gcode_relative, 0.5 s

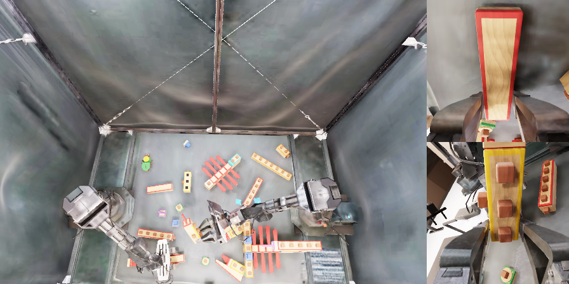R -127 58 156, -41 88 -22, 76 20 -62, 31. L -209 150 17, 5 -38 -92, 99 15 0, 31. Camera -220 17 1235, 43 -1 -90, 2 -100 2

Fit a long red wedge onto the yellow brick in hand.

T1 G91 G1 X9.8 Y2.0 Z37.3 A-4.5 B19.3 C-6.7 S0.0
T2 G91 G1 X-0.5 Y-0.7 Z20.4 A0.1 B-0.1 C-0.1 S0.0
